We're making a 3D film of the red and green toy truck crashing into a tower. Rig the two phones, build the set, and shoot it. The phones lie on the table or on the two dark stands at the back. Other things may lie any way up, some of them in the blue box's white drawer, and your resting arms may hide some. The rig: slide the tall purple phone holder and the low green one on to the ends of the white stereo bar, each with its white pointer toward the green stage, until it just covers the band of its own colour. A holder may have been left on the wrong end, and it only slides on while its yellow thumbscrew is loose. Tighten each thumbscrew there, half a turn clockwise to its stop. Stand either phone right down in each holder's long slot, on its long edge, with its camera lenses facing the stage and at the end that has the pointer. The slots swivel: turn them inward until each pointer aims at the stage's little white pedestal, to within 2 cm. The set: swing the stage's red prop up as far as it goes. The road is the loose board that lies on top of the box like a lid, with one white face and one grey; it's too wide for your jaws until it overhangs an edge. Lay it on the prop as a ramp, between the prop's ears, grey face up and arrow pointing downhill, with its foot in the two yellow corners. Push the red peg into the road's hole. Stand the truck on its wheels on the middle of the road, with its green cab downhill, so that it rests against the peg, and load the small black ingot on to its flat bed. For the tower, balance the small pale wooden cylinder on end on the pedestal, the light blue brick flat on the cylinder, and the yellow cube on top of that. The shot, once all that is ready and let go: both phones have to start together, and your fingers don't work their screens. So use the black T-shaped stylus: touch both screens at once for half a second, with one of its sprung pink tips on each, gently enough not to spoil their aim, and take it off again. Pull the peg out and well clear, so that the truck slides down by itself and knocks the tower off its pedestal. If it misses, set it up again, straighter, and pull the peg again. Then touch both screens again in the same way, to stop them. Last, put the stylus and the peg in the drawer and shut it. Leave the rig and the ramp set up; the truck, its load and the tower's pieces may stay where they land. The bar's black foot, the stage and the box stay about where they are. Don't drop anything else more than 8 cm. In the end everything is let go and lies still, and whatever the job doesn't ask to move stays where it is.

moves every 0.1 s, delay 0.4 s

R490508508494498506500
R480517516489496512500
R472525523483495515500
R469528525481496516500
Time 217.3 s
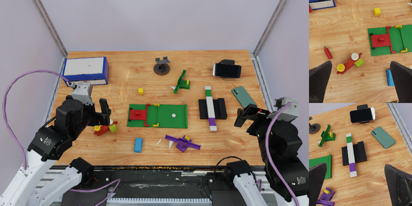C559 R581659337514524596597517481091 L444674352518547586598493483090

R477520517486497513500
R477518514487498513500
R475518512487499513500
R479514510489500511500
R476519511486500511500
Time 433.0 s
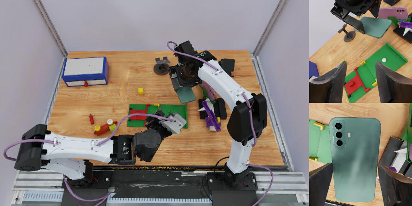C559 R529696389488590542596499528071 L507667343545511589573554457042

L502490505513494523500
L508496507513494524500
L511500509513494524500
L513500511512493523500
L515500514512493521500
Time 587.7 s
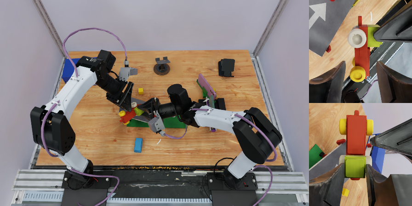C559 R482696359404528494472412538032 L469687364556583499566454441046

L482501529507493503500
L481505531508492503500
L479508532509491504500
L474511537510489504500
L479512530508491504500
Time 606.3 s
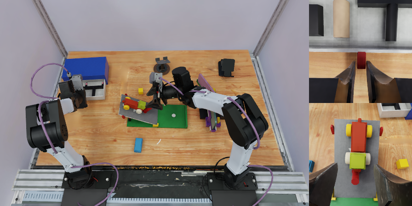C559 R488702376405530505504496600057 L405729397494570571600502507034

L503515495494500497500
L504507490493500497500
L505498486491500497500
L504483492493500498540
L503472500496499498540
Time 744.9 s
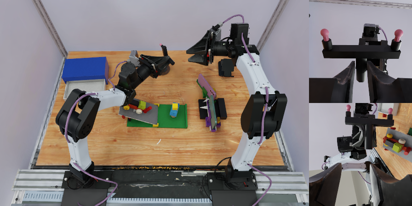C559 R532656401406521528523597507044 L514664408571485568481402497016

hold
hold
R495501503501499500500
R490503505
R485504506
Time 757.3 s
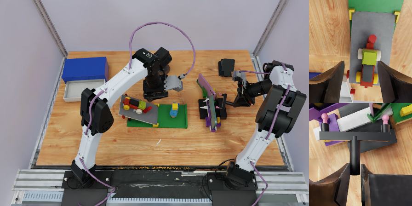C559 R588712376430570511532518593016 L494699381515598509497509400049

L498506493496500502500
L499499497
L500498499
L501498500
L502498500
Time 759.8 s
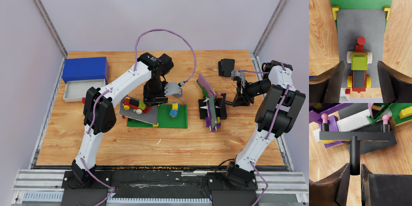C559 R586712376430570510531518593016 L493705376509600499495500400049

R493499507501497499490
R493499507501497499490
R494499508501497499490
R494499508501497499490
R495499508501497499490
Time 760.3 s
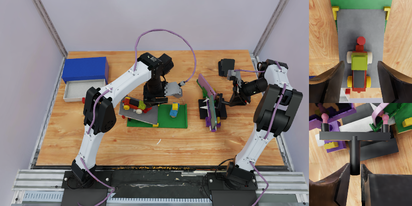C559 R583712377429570507528519594016 L493705376509600499495500400049

R496499507
R497499506
R498500506
R498500506
R498500506
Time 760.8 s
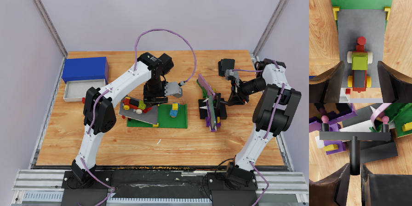C559 R582712377429571507527518595016 L493705376509600500495500400049

R497501504
R498504501
R499505499
R500504498
R500502498
R500500498
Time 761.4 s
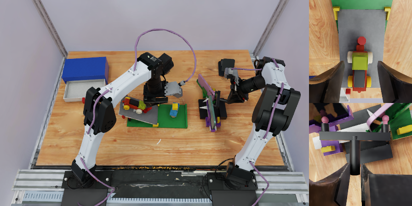C559 R581711379430571507526516595016 L493705377509600500495500400049

R500500498
R500500498
R500500498
R500500498
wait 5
R505500496 L503503501501500500495
R509500495 L506507503502500499495
R513500494500501500490 L506509502
R516500494500503500490 L505510500
R517500495501503500490 L503512497
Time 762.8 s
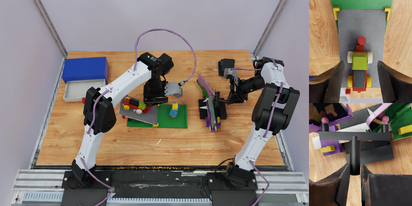C559 R582712379430571506525518595016 L493705377509600500496500400047

R515500496501503500490 L501512495
R513500498 L501510495499501502500
R513501498502502500490 L501509494
R514501498503502500490 L501508494498502502500
R515501498503503499490 L501509493498502503500
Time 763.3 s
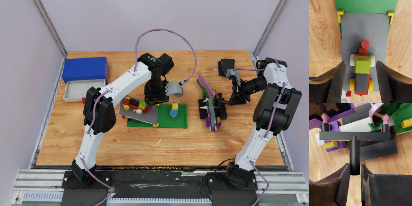C559 R585711377430571506528520594016 L494707378511599502497502400045

R512501498503502499490 L501509493498502503500
R509501499 L501509493498502503500
R506501499 L500509493498502503500
R506502499 L500509493498502503500
R506502499 L501509493498502503500
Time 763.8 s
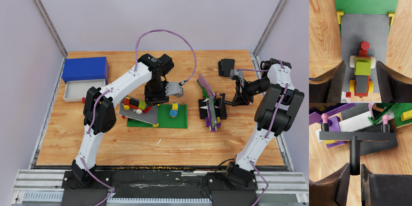C559 R587711376430571508530520593016 L494707378511599502497502400045

R506501499 L500509493498501503500
R506501500 L499508495
R504500501 L498507498
R503499502 L498504501
R501499502 L498503501
R501498503 L498503501
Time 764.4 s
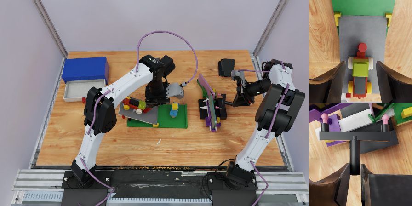C559 R588712375430571508531520593016 L495708376509600500495501400045

R501498502 L498503501
R501498502 L499503501
R500498501 L499502501
L500502501
L500502501
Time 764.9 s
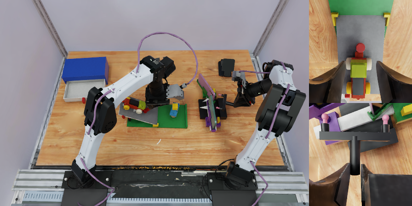C559 R589712376430571509530518593016 L495708376509600500496500400045

L500502501
hold
hold
hold
hold
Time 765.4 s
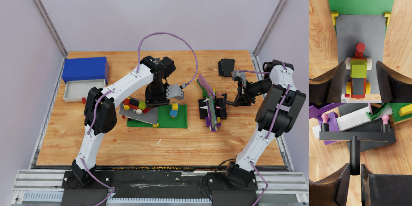C559 R589712376430571510530517594016 L495709376508600500496500400045

hold
L503506505503500497493
L506513509505499496493
L504519507505499496495
L503514507505499496500
L503504506505499496500
L503498506505499496500
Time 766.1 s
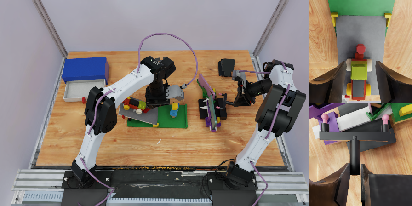C559 R589712376430571510530517594016 L495712376508600500496500400039

L502496506505499496500
L500497504504499497500
L499496503503499497500
L499495503503499497500
L498495502503499497500
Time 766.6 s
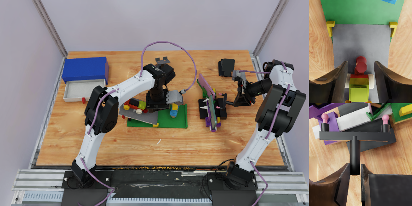C559 R589712376430571510530517594016 L495721376508600500496501400039

L498493502503500497500
L498492502503500497500
L499490502503500497500
L499489502503500497500
L499487502503500497500
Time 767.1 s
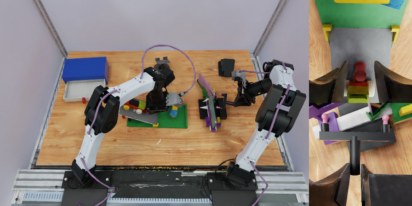C559 R589712376430571510530517594016 L494724376507600500496500400039

L499486503503500497500
L500485503503500497500
L500485503503500497500
L500486503503500497500
L500490502
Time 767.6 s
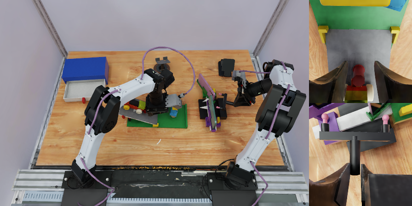C559 R589712376430571510530517594016 L494725375507600500496500400039

L500496501
L499502500
L499505500
L500504500
L501503500
L501503500
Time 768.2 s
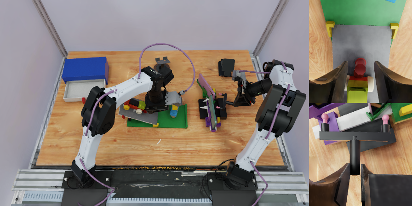C559 R589712376430571510530517594016 L494721376510599503496503400039

L501503500
L500503500
L500502500
L500502500
L500502499
L500502499
L500502499
L500502500
L500502500
L500502500
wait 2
L500500500500500500461
L500499500500500500461
L500499500500500500477
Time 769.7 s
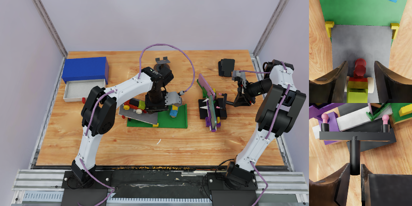C559 R589712376430571510531517594016 L494722376509600503496503400039

L500499500499500500486
L500499500500500500486
L500499500500500500486
L505483493497499502490
L509467486495498505490
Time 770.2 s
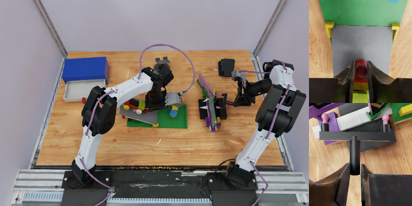C559 R589712376430571510531517594016 L494722376509600503496503400015

L525449494500498500490
L538435501508499492490
L532438498510500490490
L515455491507500493490
L500477489502498498490
L497482491
L499482493503498498490
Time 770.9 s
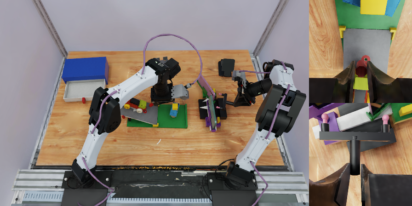C559 R589712376430571510531517594016 L505706379516598508496509400015

L500482494503499498490
L500482494503499498490
L500482494503499498490
L500483495503499498490
L500489497
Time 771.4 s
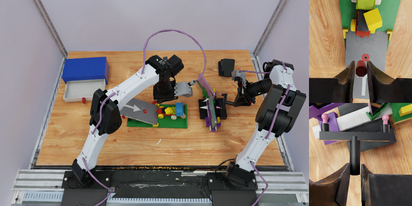C559 R589712376430571510531517594016 L504705377515599507496507400015

L500496499
L499504500
L499506501
L500506501
L500506500
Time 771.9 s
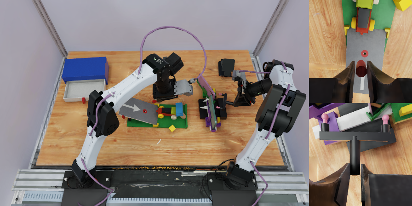C559 R589712376430571510531517594016 L504699376517598510497511401015

L500506500
L500506500
L501505501
L501504501
L501503501
L501503501
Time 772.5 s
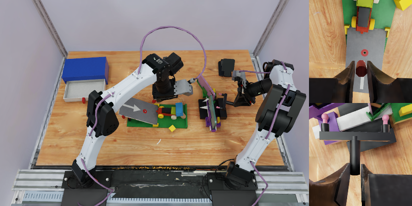C559 R589712376430571510531517594016 L504700376517598510498511401015

L501503501
L501503501
L501502501
hold
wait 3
L487494503500501501490
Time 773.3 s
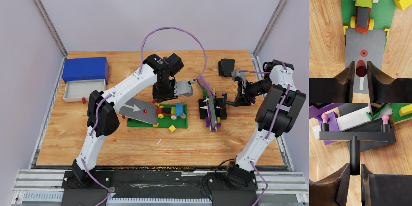C559 R589712376430571510531517594016 L504701376516598509497510401015

L473489505500502504490
L468488506499503504490
L459483508500502505490
L452478511501501505490
L452474510502501504490
R497500501499499501490 L451471512503502504490
R494500502499498501490 L450472513503502504490
R492500503499497501490 L450475514502502505490
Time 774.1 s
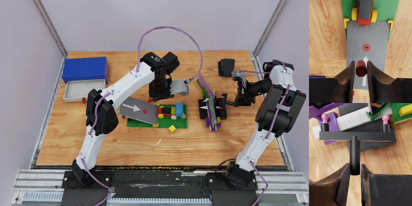C559 R589712376430571510531517594016 L497701379512599508496508400015

R490500505499496501490 L450478517503501505490
R487501506499495501490 L450478519503501505490
R486502506499495501490 L452477521505501505490
R487505505498495502490 L453479522505501505490
R489506504497496502490 L453484522504501506490
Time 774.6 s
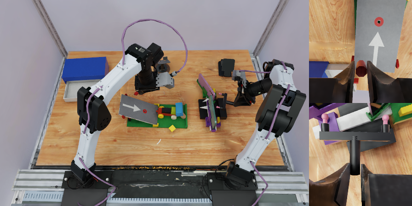C559 R588711377430571509529517594016 L479697387506599508497509400015

R490506505497497502490 L453488521503501507490
R491506504497497502490 L452492521502501507490
R491505503498498502490 L452498520500501508490
R491505503498498502490 L452502520499501509490
R491505502498498502490 L452504519499500509490
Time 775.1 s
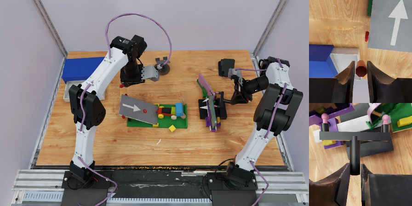C559 R585710378430571506525516595016 L463693396501599513499513401015

R491505502498498501490 L452503518499500509490
R491505503498498501490 L452502517499500509490
R492505503498498502490 L452502519500500509490
R494505503 L452504519500500509490
R494505503 L452505519500499509490
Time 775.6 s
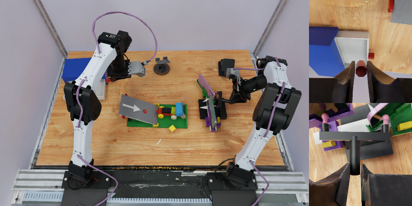C559 R583710379430571505524516596016 L446697404492599511501512401015

R494505502 L465501515501500506490
R494505502 L468507514501499506490
R495505502 L468512514501499506490
R496503501 L468517514500498507490
R497501501 L474528508497498507490
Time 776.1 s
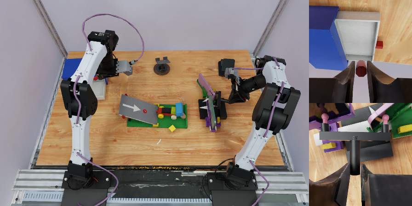C559 R583710379430571504523516596016 L431701409484598509503510401015

R497499500 L480533502494498507490
R498499500 L486531497494499506490
R498499500 L489524498495499505490
R498499500 L491517498496499504490
L493513497497500503490
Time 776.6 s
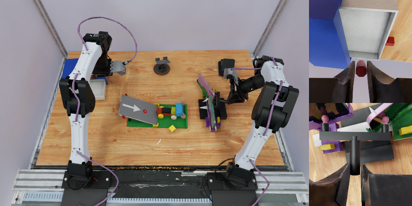C559 R582712379430571502522518596016 L423710413478597507506508401015

L494511495496500503490
L495510494496500503490
L496507495497500503490
L497509494496500503490
L497510493495500503490
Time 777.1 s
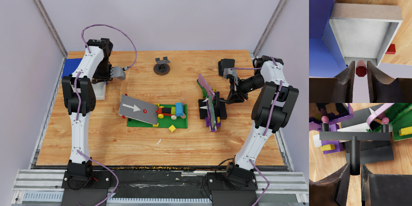C559 R582712379429571503522518596016 L422716413476597503506505400015

L498509494496500503490
L498506494497500502490
L498503494497500502490
L498501495498500502490
L498499495
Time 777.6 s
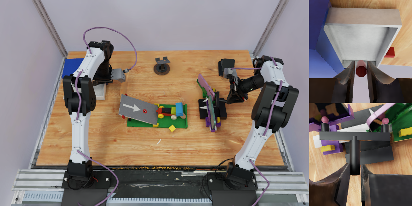C559 R581712380429570503522518596016 L421720413475597501506503400015

L498499495
L499499495
L499498496
L500498497
L500498497
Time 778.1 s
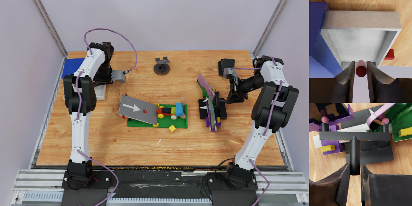C559 R581712380429570503522518596016 L421720412474597500506502400015

L500498497
L499498498
L500499498
L500499499
hold
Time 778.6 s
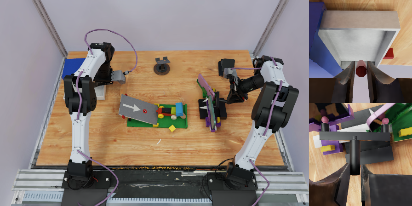C559 R581712380429570503522518596016 L421720412473596499506501400015

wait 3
R505500497
R509500495500502500490
R516500493500504500490 L500505504502500500490
R522500490500505499490 L500511508504500500490
R524499490500505499490 L499517507504500501490
R523498492501505498490 L499519507504500501490
R517497495502503498490 L499517506504500501490
